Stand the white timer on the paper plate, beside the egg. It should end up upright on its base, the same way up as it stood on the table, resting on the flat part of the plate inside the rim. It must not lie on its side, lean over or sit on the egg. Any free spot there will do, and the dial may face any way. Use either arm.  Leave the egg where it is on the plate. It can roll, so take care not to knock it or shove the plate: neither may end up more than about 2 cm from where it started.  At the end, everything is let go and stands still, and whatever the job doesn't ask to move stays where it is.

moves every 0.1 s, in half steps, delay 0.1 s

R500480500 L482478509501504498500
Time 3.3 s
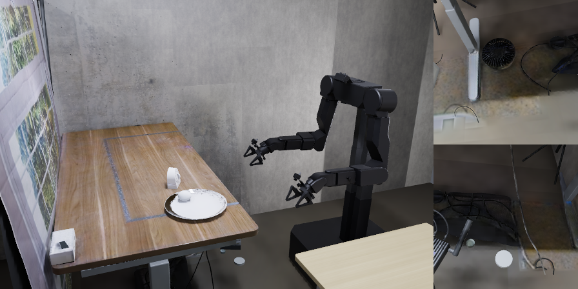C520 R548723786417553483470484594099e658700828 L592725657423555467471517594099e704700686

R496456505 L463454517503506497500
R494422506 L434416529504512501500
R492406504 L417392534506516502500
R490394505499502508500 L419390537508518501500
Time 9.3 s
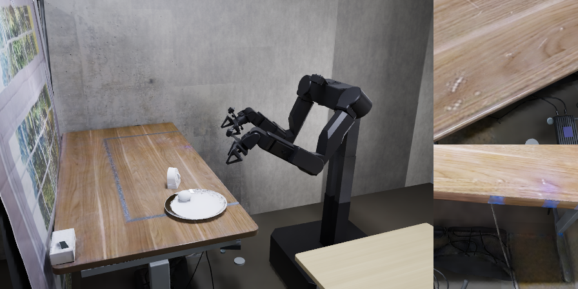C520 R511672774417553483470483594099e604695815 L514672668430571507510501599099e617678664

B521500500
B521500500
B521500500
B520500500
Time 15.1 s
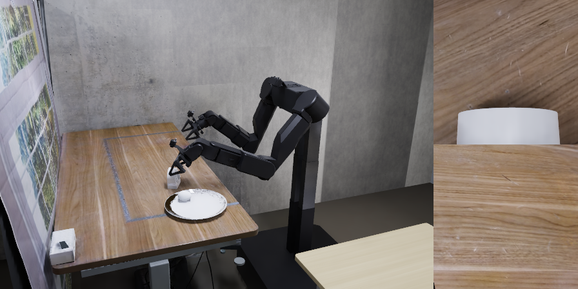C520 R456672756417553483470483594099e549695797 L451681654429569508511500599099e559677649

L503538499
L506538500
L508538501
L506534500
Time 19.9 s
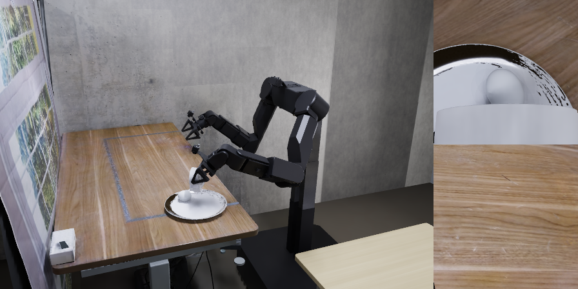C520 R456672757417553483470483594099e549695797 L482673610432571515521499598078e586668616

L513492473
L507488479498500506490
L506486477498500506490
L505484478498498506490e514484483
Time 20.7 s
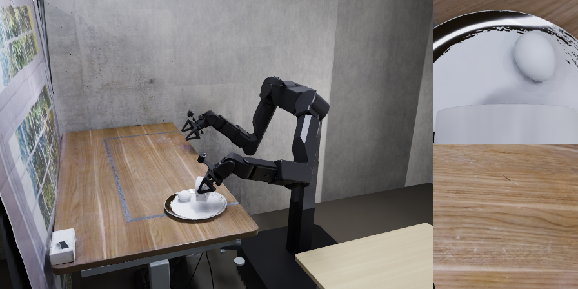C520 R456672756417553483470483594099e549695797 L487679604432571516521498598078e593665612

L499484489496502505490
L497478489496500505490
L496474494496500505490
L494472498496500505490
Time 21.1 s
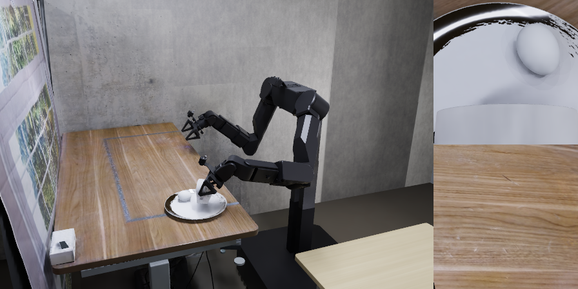C520 R456672756417553483470483594099e549695797 L488680603432571516521498598078e594665612

L494472498496500505490
L492470498496502507490
L492470498496502507490
L495476496
L494478498
L493480502
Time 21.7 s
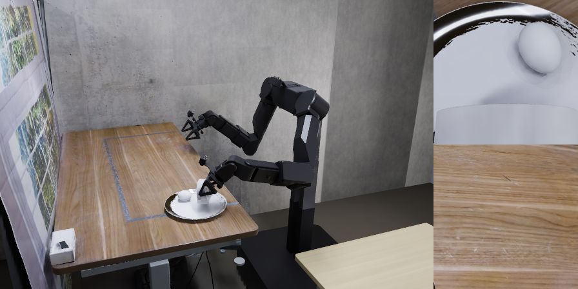C520 R456672756417553483470483594099e549695797 L488679602431571516521499598078e594665612

L496486501
L498492499
hold
hold
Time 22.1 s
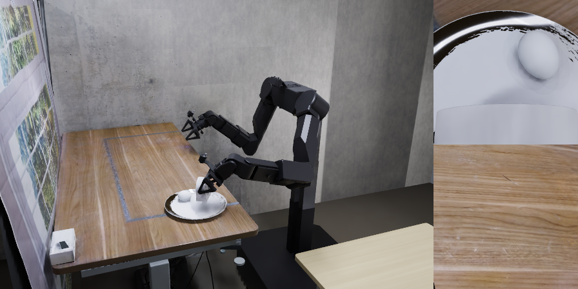C520 R456672756417553483470483594099e549695797 L487677602430570515521500598078e593665611

hold
L500504500
L500512500
L503518499
L503522499
L505528497
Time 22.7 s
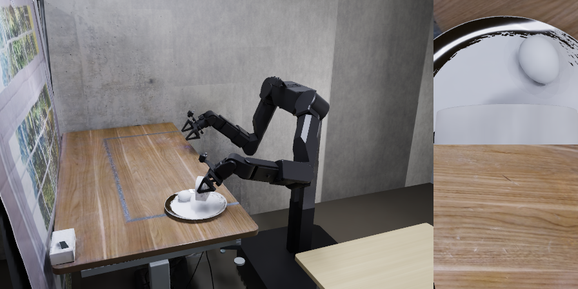C520 R456672756417553483470483594099e549695797 L487677602429569515522501598078e593665611

L504532499
L506536500
L506542500504498495490
L506544500502498494490
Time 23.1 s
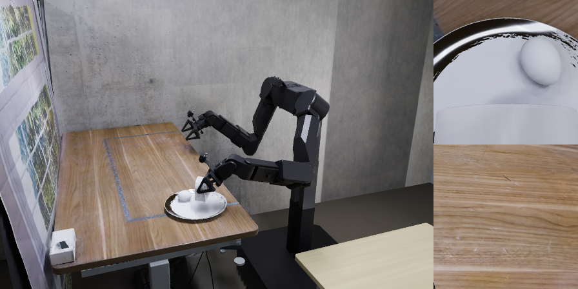C520 R456672756417553483470483594099e549695797 L486678602428568515521502598078e594665611

L506542502502498492490
L504540506504500495490
L504540508504500495490
L506544506504500493490
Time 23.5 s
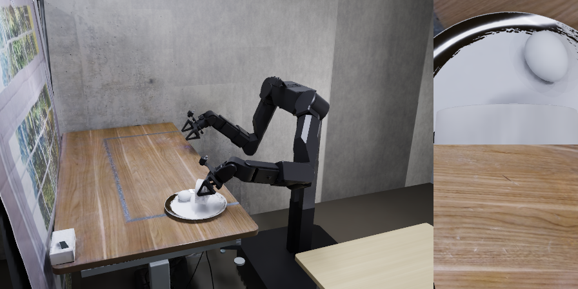C520 R456672756417553483470483594099e549695797 L487680601428568514521502598078e594665612

L504544508504500495490
L504544508502500494490
L506544508504500493490
L503544509504500495490
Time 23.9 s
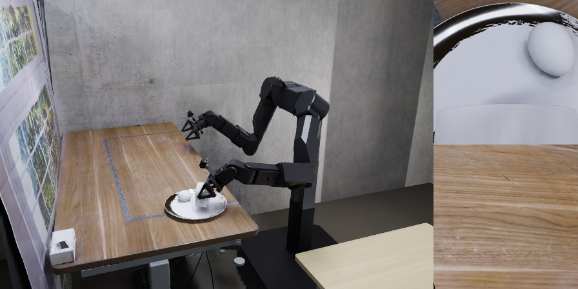C520 R456672756417553483470483594099e549695797 L487683601428568514521502598078e595666612

L503542509
L505538512504502495490
L503540511504502493490
L501540511504500495490
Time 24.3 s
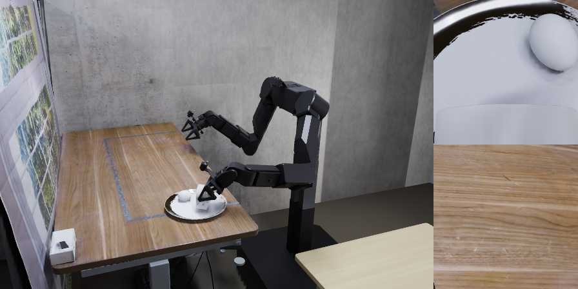C520 R456672756417553483470483594099e549695797 L487686600428568514521502598078e595666612

L501542511504500495490
L501542515504500495490
L501546515504500495490
L501548517506502496490
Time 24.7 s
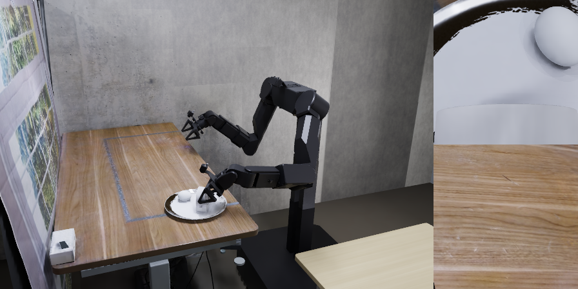C520 R456672756417553483470483594099e549695797 L487688599428568513520503598078e596666612

L501542517506502494490
L501540515504500493490
L500500500500500500490
L500500500
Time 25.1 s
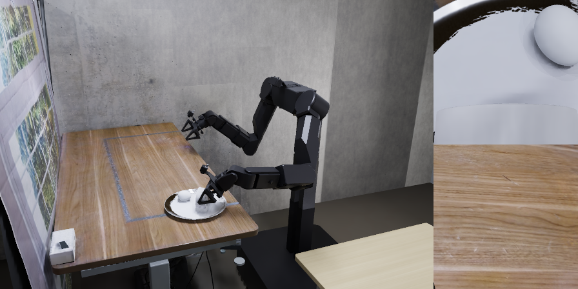C520 R456672756417553483470483594099e549695797 L487688600427567513520503598078e596667612

L501506503
L501510504
L501510504503500499523
L501510504503500499523
L501510504501500498521
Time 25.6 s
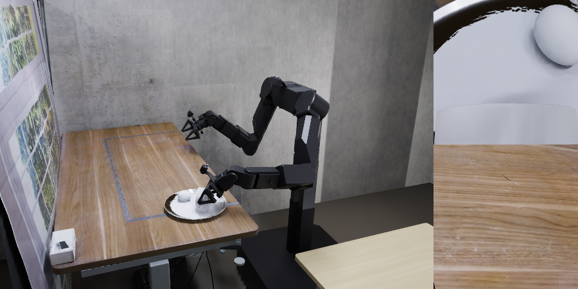C520 R456672756417553483470483594099e549695797 L487688600427567513521503598095e596667612

L501512504501500498505
L501510503
L502508501
L499504502
L499482502
L499460502
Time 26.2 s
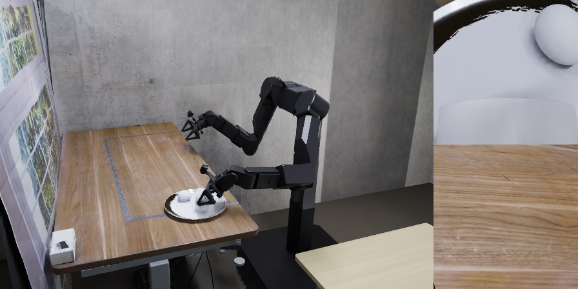C520 R456672756417553483470483594099e549695797 L488689599429569513521503598099e595666612

L501426503
L503398497500500506500
L530398485498500508500
L559416475496498507500
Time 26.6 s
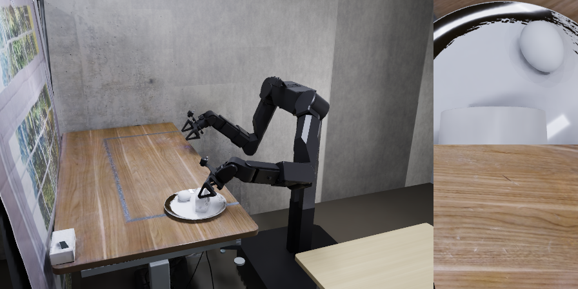C520 R456672756417553483470483594099e549695797 L489676601429569516522500597099e597665611

L556452476494498504500
L539486490
L524498497
L521494494
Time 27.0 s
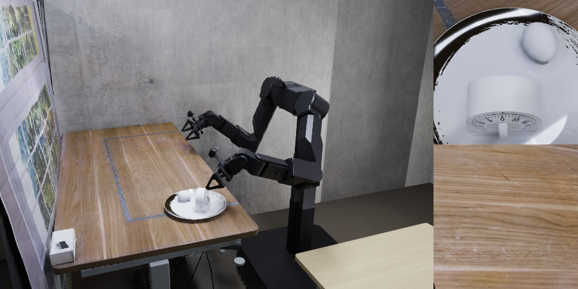C520 R456672756417553483470483594099e549695797 L497670599428568514521502598099e603663609

L522490490
L522490490
L521492492e527484488
L520494492e525484487
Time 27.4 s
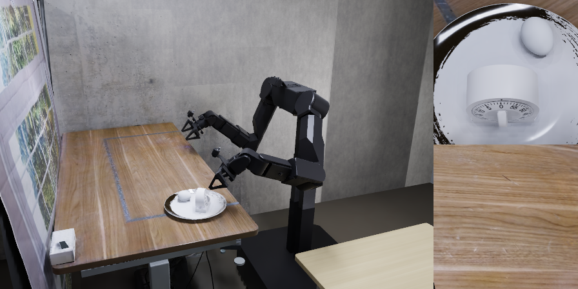C520 R456672756417553483470483594099e549695797 L500669598427567514521502598099e605663608

L515496492
L506502502
L503502505
L503502503
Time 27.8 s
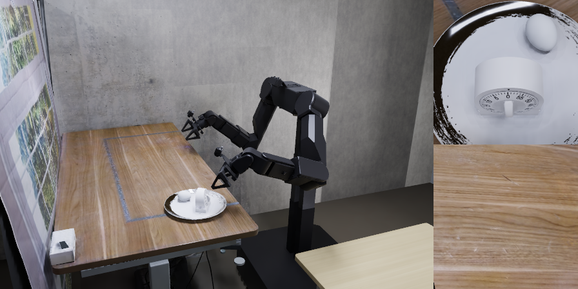C520 R456672756417553483470483594099e549695797 L501668596427567513520503598099e607662607

L503502505
L503502503
L503502503
hold
hold
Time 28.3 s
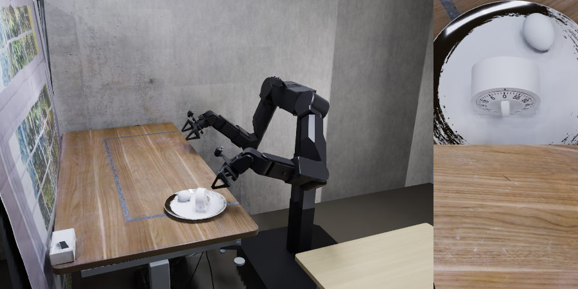C520 R456672756417553483470483594099e549695797 L502668597427568513521503598099e608662607

hold
hold
hold
hold
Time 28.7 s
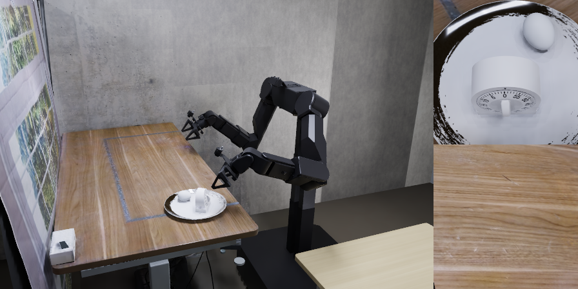C520 R456672756417553483470483594099e549695797 L502668597428568513521503598099e608662607

hold
hold
hold
hold
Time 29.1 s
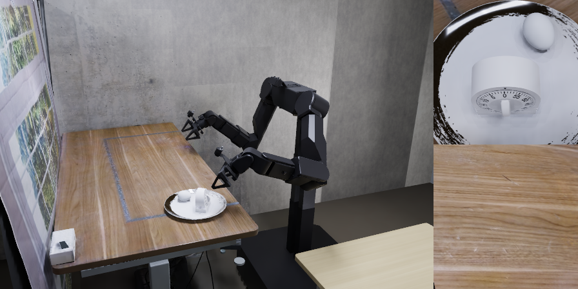C520 R456672756417553483470483594099e549695797 L502668597428568513521503598099e608662607

hold
hold
hold
hold
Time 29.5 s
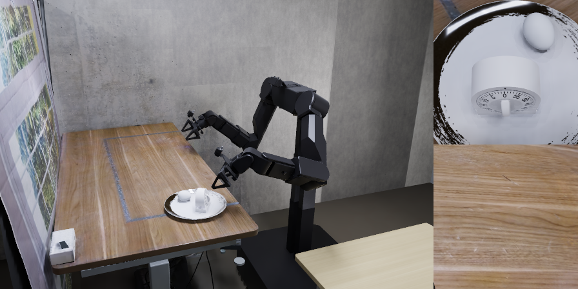C520 R456672756417553483470483594099e549695797 L502668597428568513521503598099e608662607

done
